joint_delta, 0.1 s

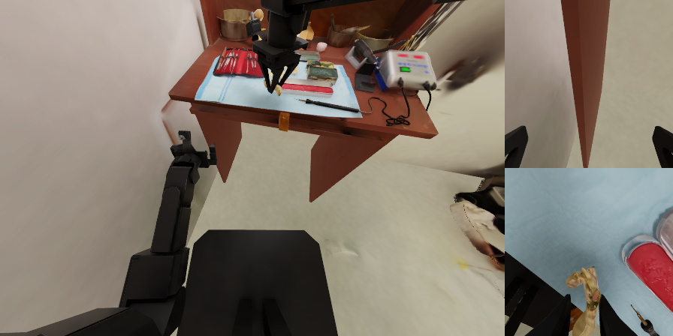R joints -107 17 107 -89 -113 -29 76, 584 -30 44, 1 1 -100, 62 -79 0, 23. L joints -4 -5 0 106 5 -1 -32, 559 222 -171, 94 -2 -34, -3 -100 -1, 100. Torso joints 200. Base. Camera 217 27 254, 50 -1 -87, 0 -100 1

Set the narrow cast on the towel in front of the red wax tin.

R501500528498488520475478 L500500500500500500500499 B500500500
